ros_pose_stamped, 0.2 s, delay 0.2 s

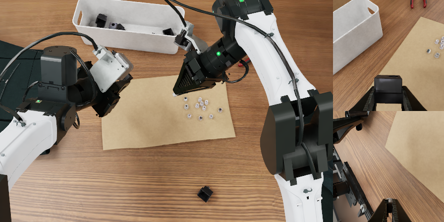R 402 -15 161, -28 69 -66, 38 -55 -74, 7. L 432 112 149, 60 -55 -58, -74 -66 -15, 25. Camera 6 -7 910, 42 2 -91, 1 -100 -2
right_pose: {position: {x: 0.4022, y: -0.0146, z: 0.1611}, orientation: {x: -0.880, y: -0.240, z: 0.047, w: 0.407}}
right_gripper: {position: 0.0073}
left_pose: {position: {x: 0.4319, y: 0.1119, z: 0.1492}, orientation: {x: 0.797, y: -0.395, z: 0.439, w: 0.126}}
left_gripper: {position: 0.0253}

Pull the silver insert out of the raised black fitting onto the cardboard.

right_pose: {position: {x: 0.4319, y: -0.0684, z: 0.1233}, orientation: {x: -0.958, y: -0.185, z: 0.049, w: 0.214}}
right_gripper: {position: 0.0000}
left_pose: {position: {x: 0.5043, y: 0.1386, z: 0.1587}, orientation: {x: 0.880, y: -0.231, z: 0.407, w: 0.083}}
left_gripper: {position: 0.0006}
